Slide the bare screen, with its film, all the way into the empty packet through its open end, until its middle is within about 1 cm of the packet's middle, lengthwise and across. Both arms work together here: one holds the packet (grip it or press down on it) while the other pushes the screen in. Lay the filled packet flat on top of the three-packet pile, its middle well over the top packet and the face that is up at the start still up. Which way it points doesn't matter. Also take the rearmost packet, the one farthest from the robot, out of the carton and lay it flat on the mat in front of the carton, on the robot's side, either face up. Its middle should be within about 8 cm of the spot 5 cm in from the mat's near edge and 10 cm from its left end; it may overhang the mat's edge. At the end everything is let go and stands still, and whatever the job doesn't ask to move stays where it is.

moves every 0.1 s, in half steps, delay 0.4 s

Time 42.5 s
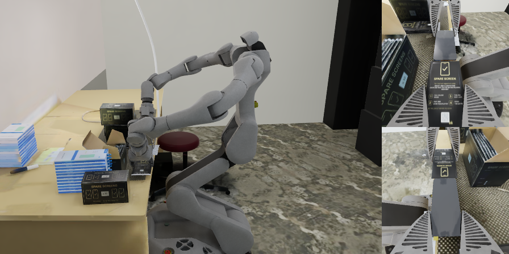C520 R441697705500581441400500500069e507614804 L442699655497576565600500504085e519594589 E500530

R504502446
R504502440
R504502442
R504500466
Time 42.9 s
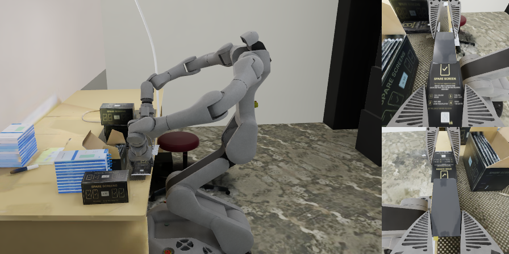C520 R441697700500581441400500500069e505615801 L442699655497576565600500504085e519594589 E500530

R502500470
R500502466
R503502464
R501502480
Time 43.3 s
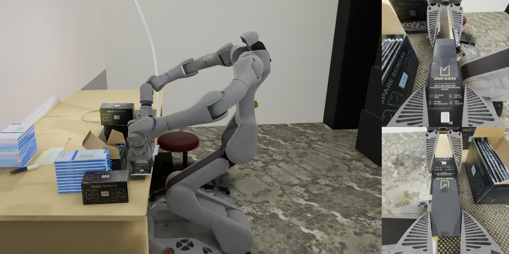C520 R441697689500581441400500499069e502617795 L442699655497576565600500504085e519594589 E500530

R501502484
R501502484
R501502482
R501502486
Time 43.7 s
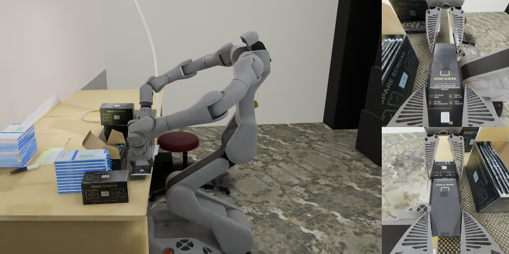C520 R442698684501580441400500499069e500617792 L442699655497576565600500504085e519594589 E500530

R501500488
R501502490
R501502488
R501502490
